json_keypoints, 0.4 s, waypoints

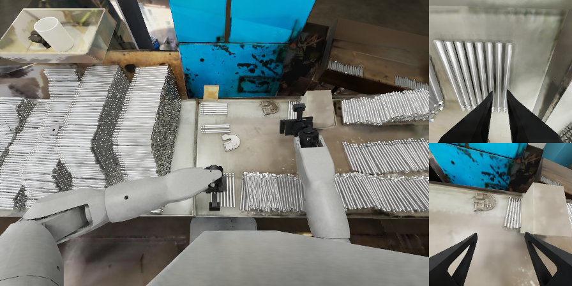R 592 -308 120, 77 -11 -63, 0 -98 17, 89. L 299 63 33, 0 0 -100, -1 100 0, 25. Base. Head 0 66. Camera 162 59 840, 40 0 -91, 0 -100 -1
{"right": {"points": [499.5, -294.7, 195.8, 591.9, -254.3, 110.9, 592.0, -361.6, 129.9]}, "left": {"points": [298.9, 62.9, 153.1, 299.0, 85.1, 33.0, 299.6, 39.9, 33.2]}, "base": [0.0, 0.0, 0.000], "head": [0.000, 1.151]}

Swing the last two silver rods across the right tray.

{"right": {"points": [499.5, -294.7, 195.6, 591.9, -254.3, 110.7, 592.0, -361.6, 129.7]}, "left": {"points": [299.7, 69.9, 134.6, 299.8, 92.5, 14.7, 300.2, 48.0, 14.6]}, "base": [-0.2, 0.1, 0.000]}
